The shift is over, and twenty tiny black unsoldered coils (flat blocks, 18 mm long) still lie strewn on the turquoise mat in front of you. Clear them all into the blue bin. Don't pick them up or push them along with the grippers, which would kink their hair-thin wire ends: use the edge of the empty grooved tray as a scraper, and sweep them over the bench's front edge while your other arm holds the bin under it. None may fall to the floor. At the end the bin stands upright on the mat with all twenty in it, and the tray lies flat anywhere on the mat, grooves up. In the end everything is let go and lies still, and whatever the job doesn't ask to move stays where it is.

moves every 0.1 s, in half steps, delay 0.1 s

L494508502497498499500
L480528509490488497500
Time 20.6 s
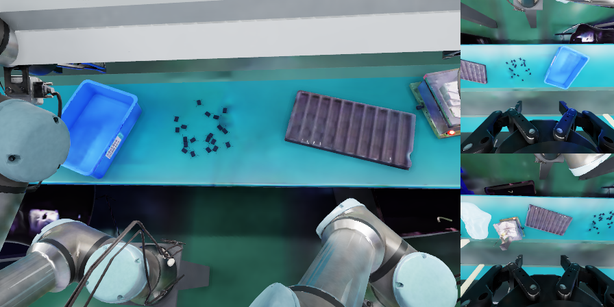C566 R594611341502588548400500502088 L415615349502589545400500505087

L456562520481476494500
L427604529469460490500
L392646531458444485500
L358684525449428478500
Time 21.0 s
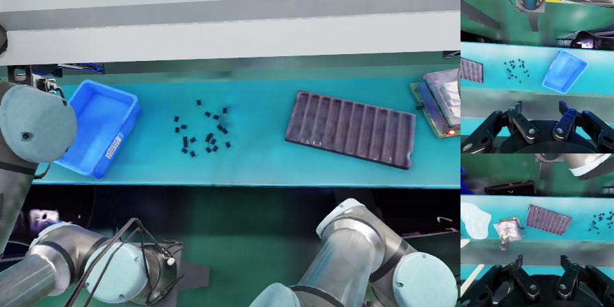C566 R594611341502588548400500502088 L410622351500592539400502496087

L326716508443416472500
L360676500455432476500
L343690479453424470500
L333704452453418466500
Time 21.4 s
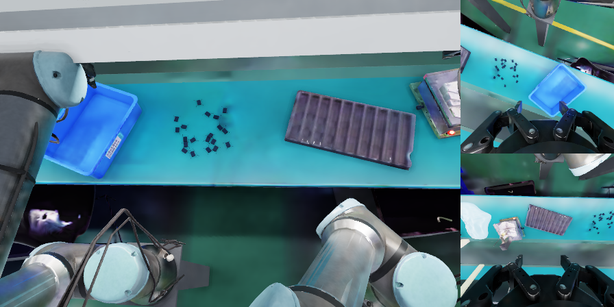C566 R594611341502588548400500502088 L393644353500598518406507465087

L366662455462434471500
L358678433460426466500
L359684413461422463500
L361692393461418459500
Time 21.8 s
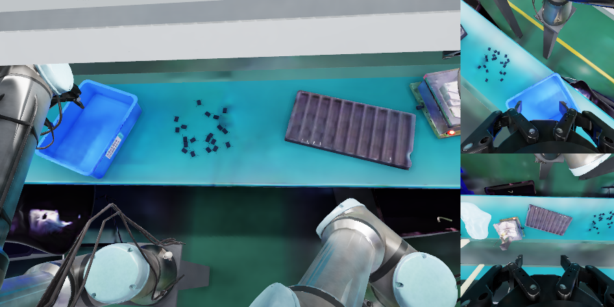C566 R594611341502588548400500502088 L375666348510599502422509438087

L393650411471434468500
L409638408474438469500
L428616415480448473500
L445592431484458478500
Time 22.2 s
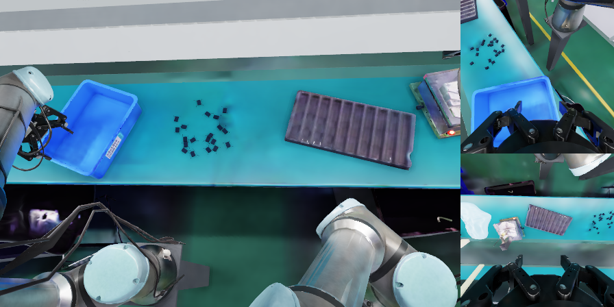C566 R594611341502588548400500502088 L361685337525597494446509416087

L462564450488470485500
L478540470492482490500
L490522484496490495500
L495510493
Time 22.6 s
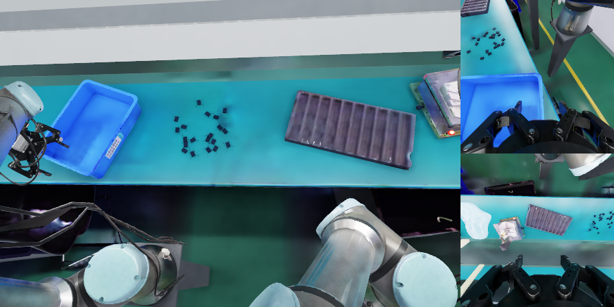C566 R594611341502588548400500502088 L355694330533594492459507409087

L499506496
hold
hold
hold
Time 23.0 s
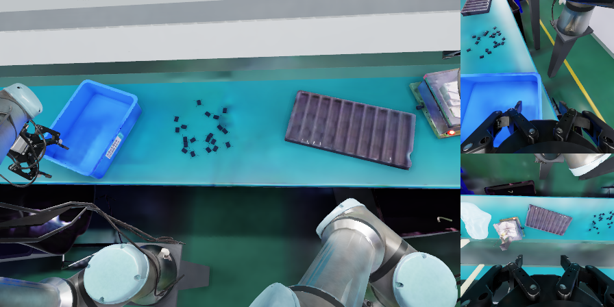C566 R594611341502588548400500502088 L355695329534594492460507408087

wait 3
R503512508498502501500
R510546526492504507500
R518600555483510513500
R516668586471514519500
R503736607461520521500
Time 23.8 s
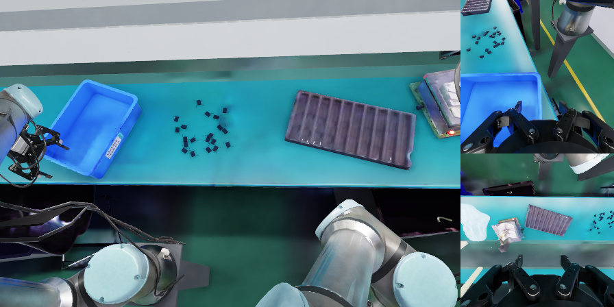C566 R595616344500589545400498504088 L355695329534594492460507408087

R498702588466516517500
R473746589459520515500
R446782579455522510500
R449732559464518507500
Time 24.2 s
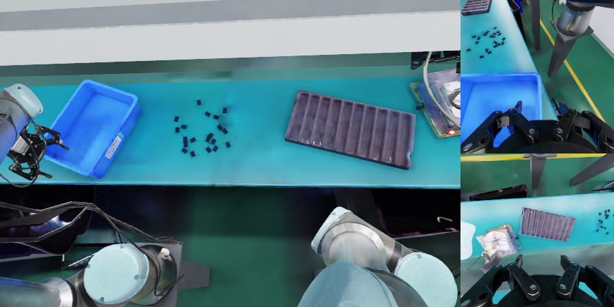C566 R595642356496595531401491512088 L355695329534594492460507408087

R425764545461520504500
R439694525470516500500
R422718509467516497500
R412726492466516493500
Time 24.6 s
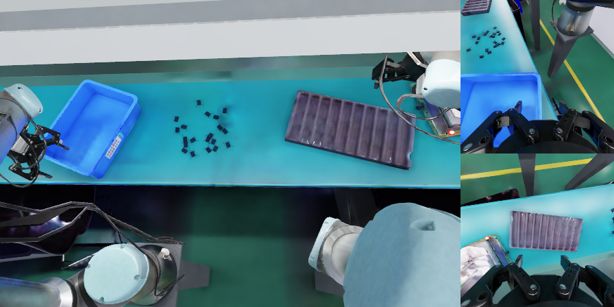C566 R588672362495599516403492522088 L355695329534594492460507408087

R410720480468516493500
R423684475474514493500
R445626478483510494500
R467576485490506495500
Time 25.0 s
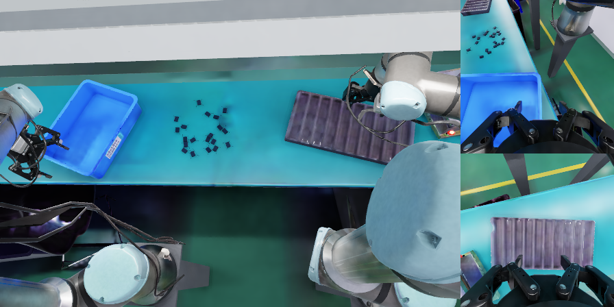C566 R578697361498600503404497529088 L355695329534594492460507408087

R483540489495502498500
R492520495
R497510497
R497506499
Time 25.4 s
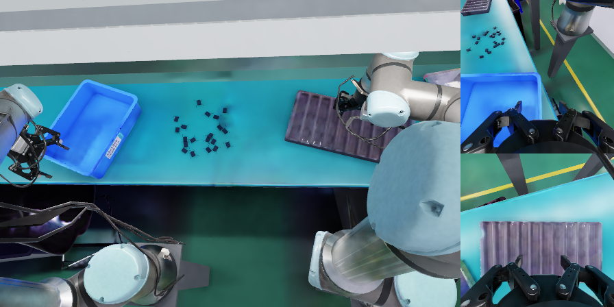C566 R575704360500600500405500530088 L355695329534594492460507408087

hold
hold
hold
hold
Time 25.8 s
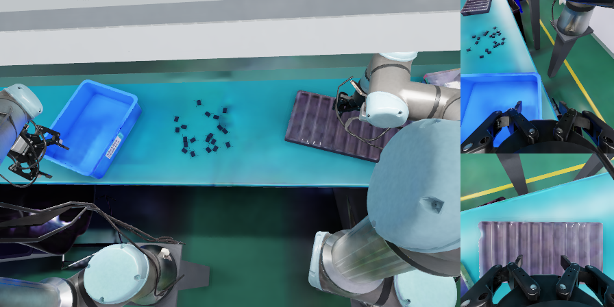C566 R574704359500600500405500530088 L355695329534594492460507408087

hold
R501504502500500500460 L501504502500500500460
R501510502500500500460 L503510503500500500460
R501518502500500500460 L503516503500500500460
R499524503 L506522504
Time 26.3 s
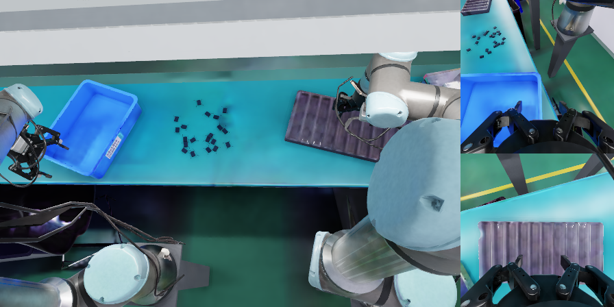C566 R574705360500600500405500530081 L355695330534594493460507409084

R499528503500502500460 L507528502499500498460
R499530503500502500465 L508530504499500498471
R499530503500502500476 L510532503499498498485
R500530504500500500475 L510532503499498498489
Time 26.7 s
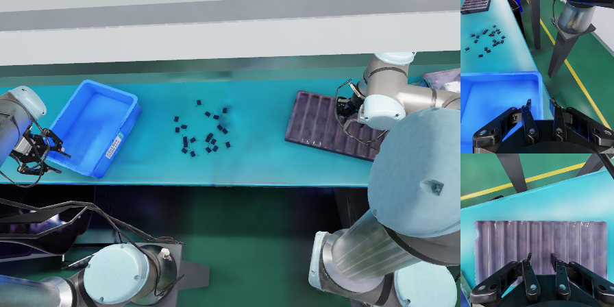C566 R574708360500600500405500530043 L355698330534594493460507409046

R499530503500500500486 L511534500500498500492
R499528503 L513534500
R499524503 L514536497
R498522501 L514536497
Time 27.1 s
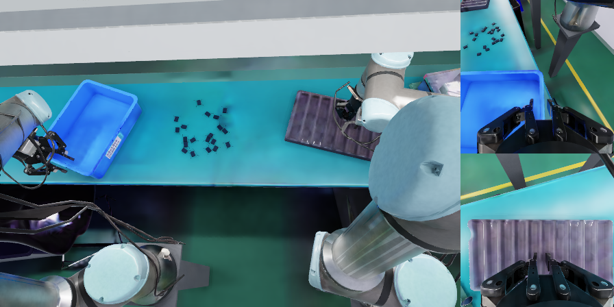C566 R574711360500600500405500531023 L356701330534594493461507408036

R500518500 L514536497
R500516500 L513534495
R500510500 L511528496
R500506500 L509522497
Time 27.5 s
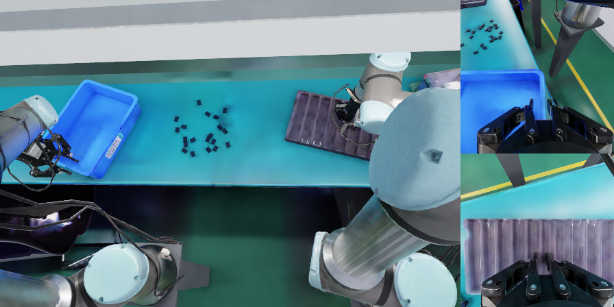C566 R574714360500600500405500531023 L358705330534594493461507408036

R500504500500500500477 L508516497497500499464
R500502500500500500477 L506512498497500499464
R500502500500500500477 L504508499497500499464
L504506499
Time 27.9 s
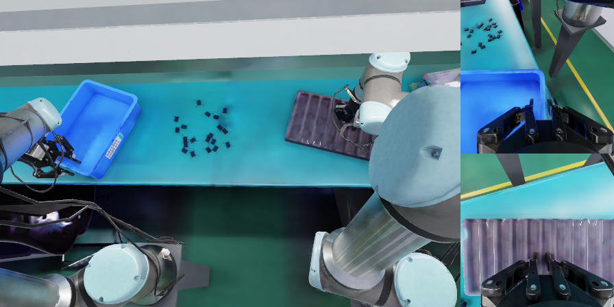C566 R574714360500600500405500531018 L358707330534594493461507408033

R500500500500500500488 L501504497499500498471
R500500500500500500488 L501502497500500500486
R500500500500500500488 L502502499500500500495
L502502499500500500495
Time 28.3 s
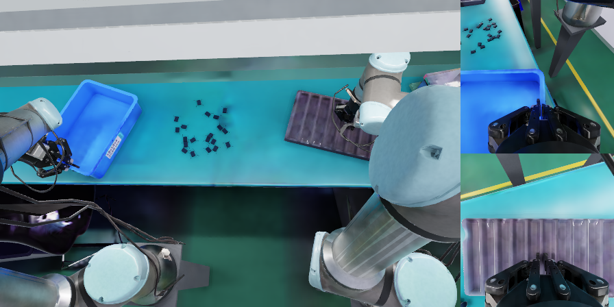C566 R574714360500600500405500531012 L359707330534594493461507408005

L502502499500500500495
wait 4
R498494501 L502496499
R496486500 L501488497
R494474500 L501476497
R490464502 L501466497
R489456504 L500456500
R488452502 L499452503
R488450502 L499450503
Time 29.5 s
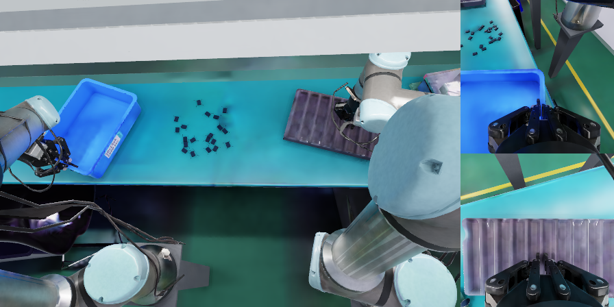C566 R573711360500600500405500531012 L359704330534594492461507408005

R491456503 L499458503
R491460503 L499458503
R492464503 L499460503
R494472502 L500466500
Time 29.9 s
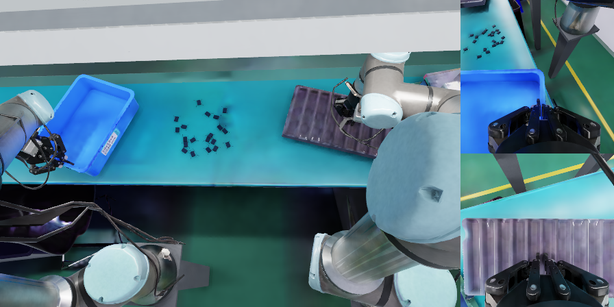C566 R572706360500600500405500531012 L359699330534594492461507408005

R496480501 L500472500
R499486503 L500480500
R499492503 L499484503
R499494503 L499486503
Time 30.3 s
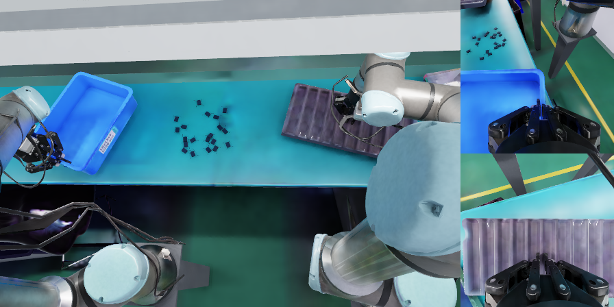C566 R571704360500600500405500531012 L359696330534594492461507408005

R501496502 L499488503
L499488503
L499490503
L500492500
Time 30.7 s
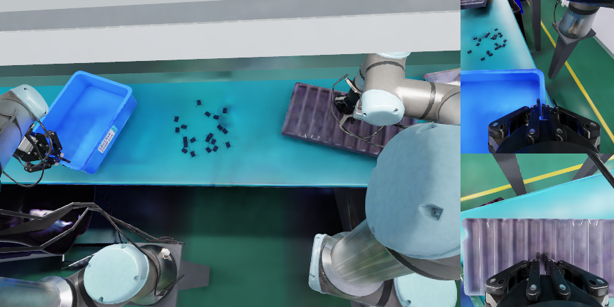C566 R571703360500600500405500531012 L359695330534594492461507408005

L500494500
L500496500
hold
hold
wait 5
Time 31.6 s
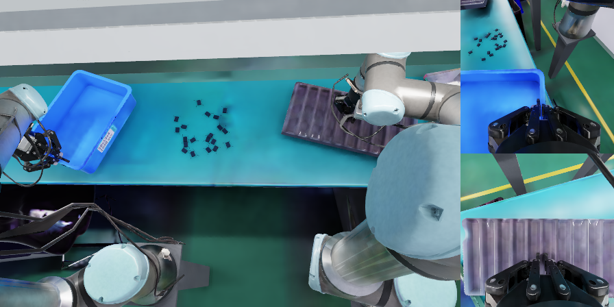C566 R571703360500600500405500531012 L359694330534594493461507408005

L497500499
L491502493500506500495
L479504484503514501495
L466506472504524505495
L453510460505534507495
L440512447505542509495
L429512434505550509495
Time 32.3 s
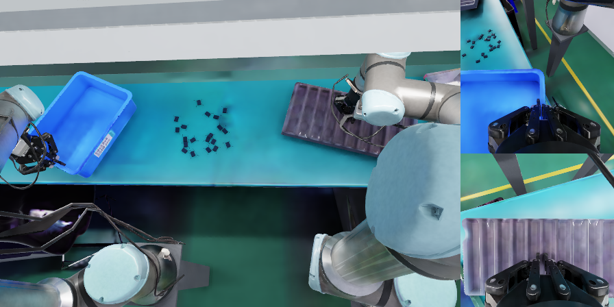C566 R571703360500600500405500531012 L355694327532594491453508412005

L420512423505558509495
L414512412503564509495
L409510403503570509495
L408510395501574508495
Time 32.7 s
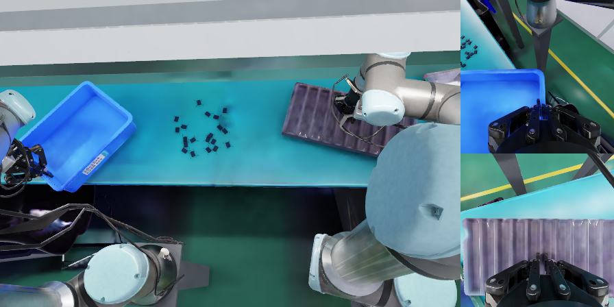C566 R571703360500600500405500531012 L346696318525596487434507425005

L408508389498576507495
L410506384495576504495
L412502383494576502495
L417500384491576499495
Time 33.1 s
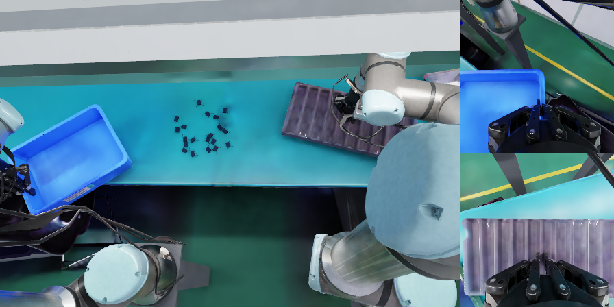C566 R571703360500600500405500531012 L335696305517597480414505450005

L424498385490572497495
L430496389490568495495
L439496397489562493495
L447496407489556493495
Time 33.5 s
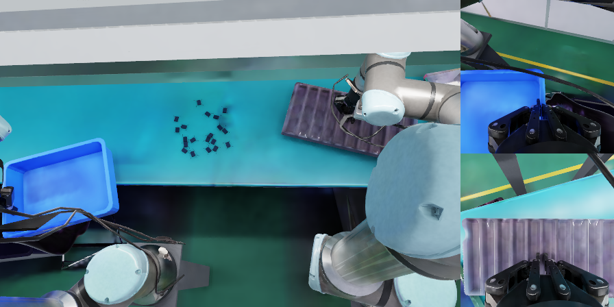C566 R571703360500600500405500531012 L325696292510596473403504478005

L456496420489548493495
L465496434492538495495
L476498451492528496495
L486500469495518498495
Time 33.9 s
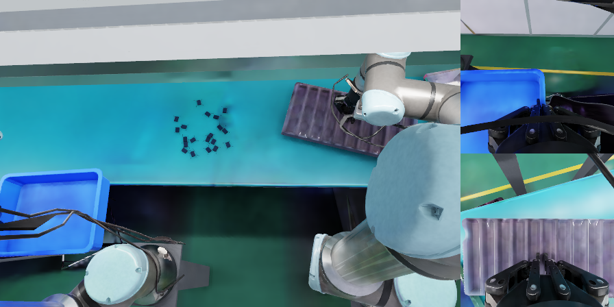C566 R571703360500600500405500531012 L319695282506594468400506498005

L493502481497510497495
L497502491
L498502494
L499502496
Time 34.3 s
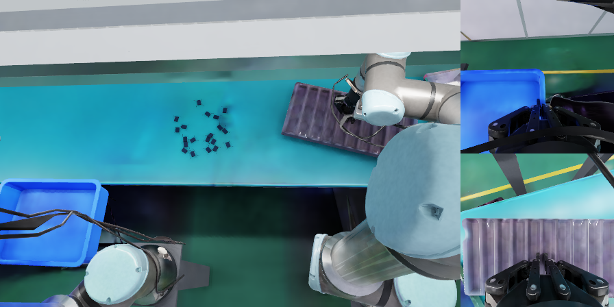C566 R571703360500600500405500531012 L318695279505594466400507504005

hold
hold
hold
hold
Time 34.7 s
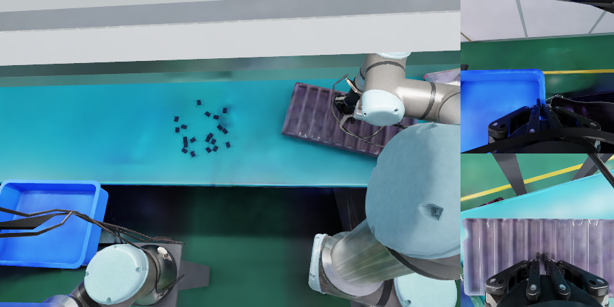C566 R571703360500600500405500531012 L318695279506594465400508504005

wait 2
L499512503
L495546508
L488594515
L488646519
L492688518
L499714513
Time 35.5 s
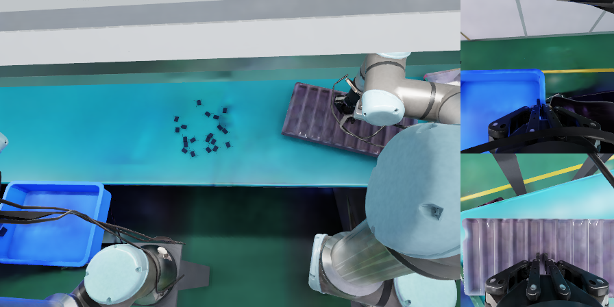C566 R571703360500600500405500531012 L317705280506594465400507504005

L508716505
L516696496
L519652493
L516602492
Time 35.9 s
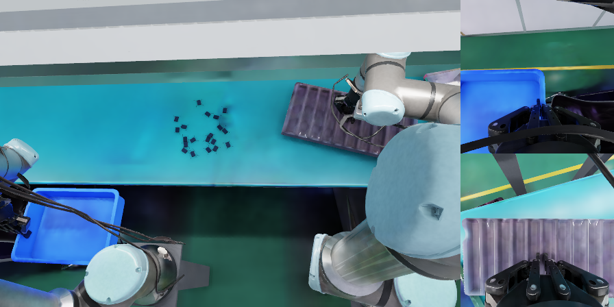C566 R571703360500600500405500531012 L316730282506594465400507504005

L513560495
L508530497
L506514498
L504508499
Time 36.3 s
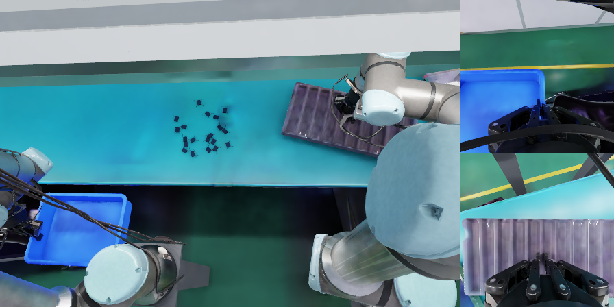C566 R571703360500600500405500531012 L318739281506594465400507504005

L502504499
hold
hold
hold
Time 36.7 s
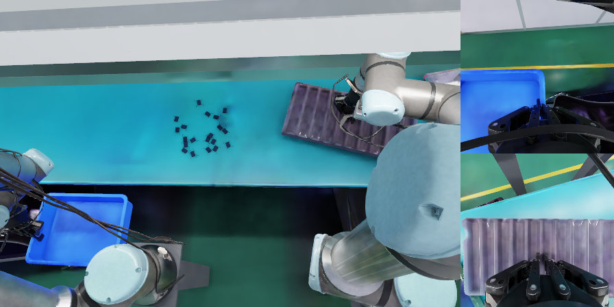C566 R571703360500600500405500531012 L318740281506594465400508504005

hold
L511500507
L537500527501498502495
L581500551503496501495
L628500577505492502495
L675498589505490502495
L714498590504486500495
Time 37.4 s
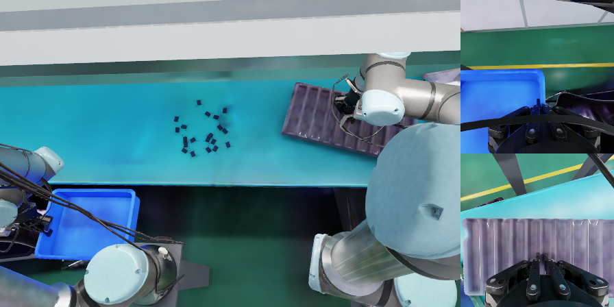C566 R571703360500600500405500531012 L327740286506594466400507502005

L738498574503486501495
L747496552500484500495
L739496525498484501495
L716494502497486499495
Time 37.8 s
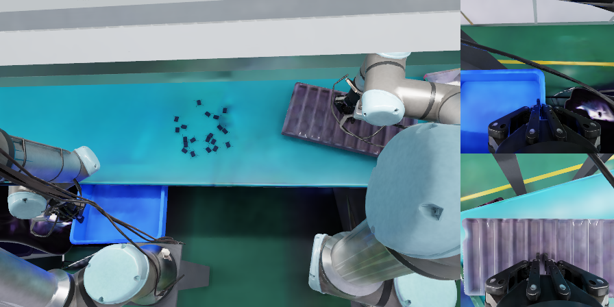C566 R571703360500600500405500531012 L354740296508594468400507497005

L678494486496488500495
L632494482497490499495
L584496484497494499495
L548498491
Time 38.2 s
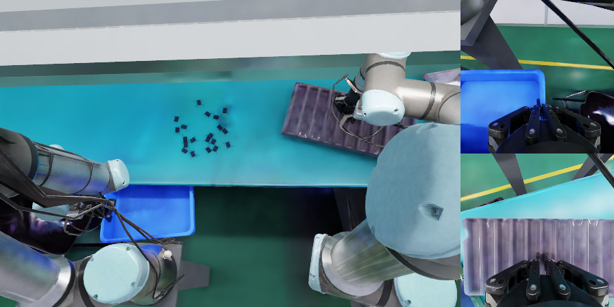C566 R571703360500600500405500531012 L377740295510594467401507491005

L524498495
L510498498
L504498500
hold
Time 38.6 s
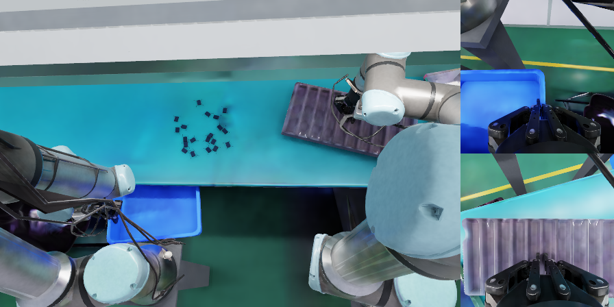C566 R571703360500600500405500531012 L381740294510594466401507490005

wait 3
R496498508
R486494531500498500490
R470488562501496497490
R445484601501492497490
R417480639503490497490
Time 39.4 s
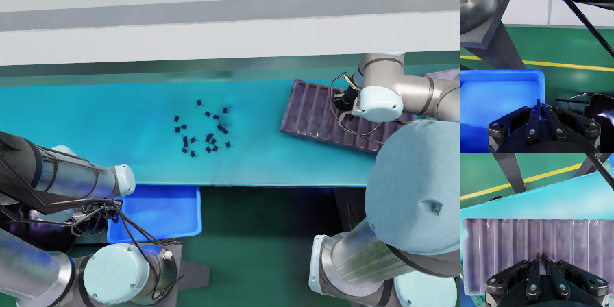C566 R570702364500600500405500530012 L381739294510594466401507490005

R382480673503486497490
R345482698506484498490
R370490656504486499490
R338494662504486499490
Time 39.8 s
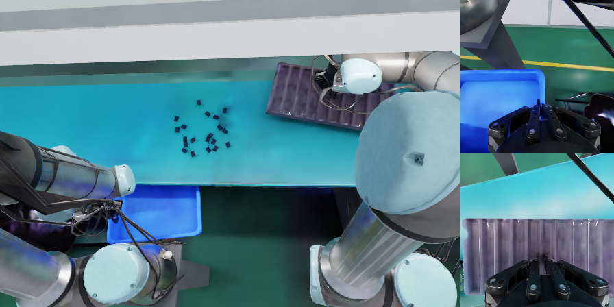C566 R557700383501600502403501525012 L381739294510594466401507490005

R304502662506484498490
R338504628504488499490
R299510631504486499490
R266518624506484498490
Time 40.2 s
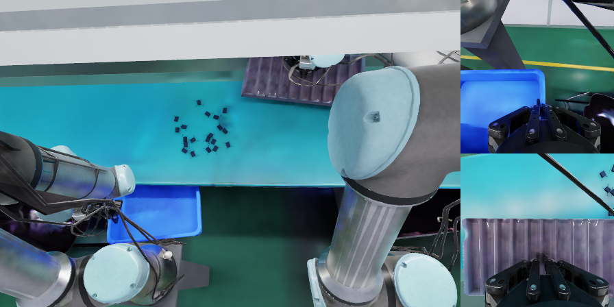C566 R537699402502600505402501519012 L381739295510594466401507490005

R307518596504488499490
R275524589504486499490
R257532574504486500490
R302528553504488500490
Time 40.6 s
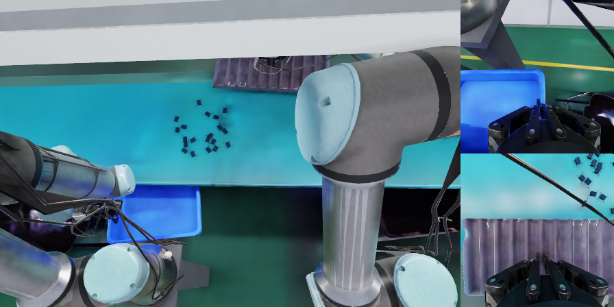C566 R512700416502600507401501513012 L381739294510594466401507490005

R287534542504488500490
R287536529504488500490
R287538518504488500490
R307536507503490501490
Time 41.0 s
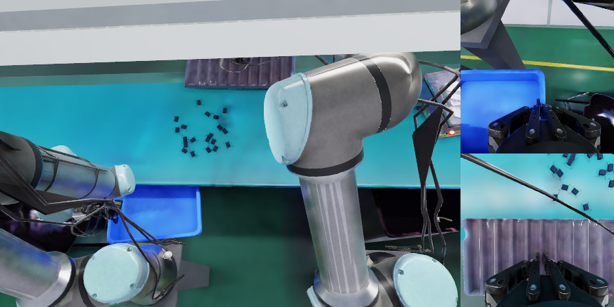C566 R486704422501600509400501508012 L381739294510594466401507490005

R349530500503492501490
R401522498
R444516497
R471510498
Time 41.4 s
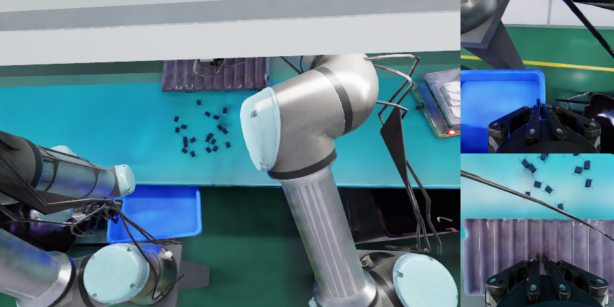C566 R467707422500599510400500504012 L381739294510594466401507490005

R487508499
R495506498
R497506499
R499506498
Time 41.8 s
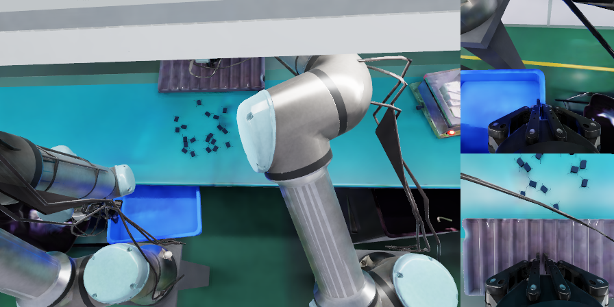C566 R464708422500599511400500504012 L381739294510594466401507490005

hold
hold
hold
hold
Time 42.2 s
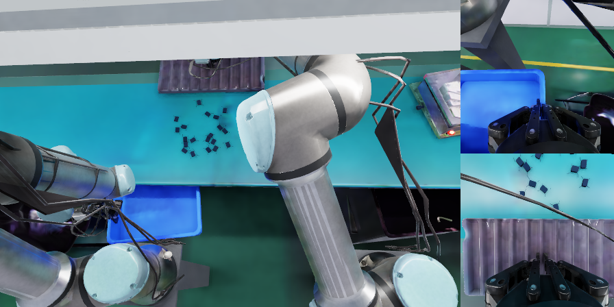C566 R464708422500599510400500504012 L381739295510594466401507490005

hold
R502508499 L508500499
R502516499 L517500500
R501522497 L527500499500502500495
R501528497 L538498499500504500495
R499526492 L542498497
R500522487 L546498498500506500495
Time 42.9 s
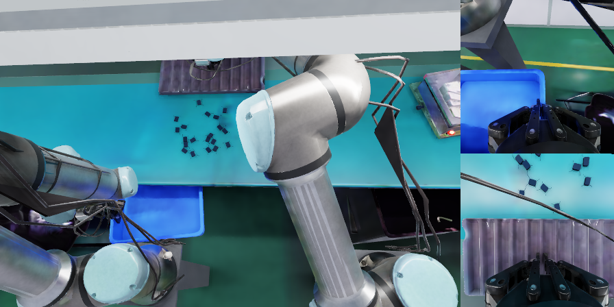C566 R464711422500599510400500504012 L384739294510594466401507491005

R499516479 L548498497
R498510471 L548498497500506500495
R497502463 L550498497
R497496458502500499490 L550498497500506500495
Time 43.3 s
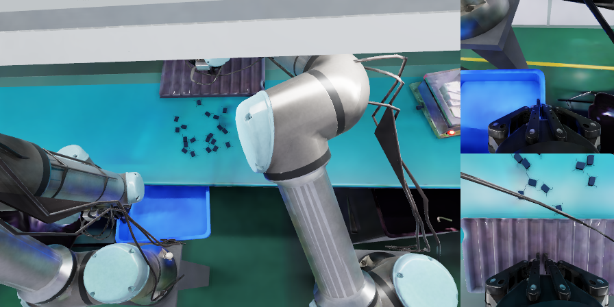C566 R464714420500599510400500504012 L390739294509594466401507493005

R496494455 L550498497
R497494452504500499490 L550498497500506500495
R497494452 L548498497
R497494452 L548498497500506500495
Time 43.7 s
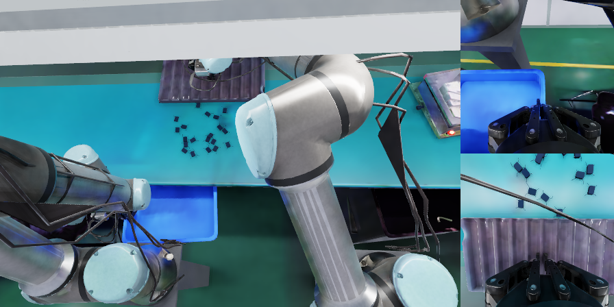C566 R464714414501599511400501504012 L396739294508594466400507495005

R497494452 L549498499
R497494452504500500490 L549498499500506500495
R497494463 L538498499
R497494463 L537498497
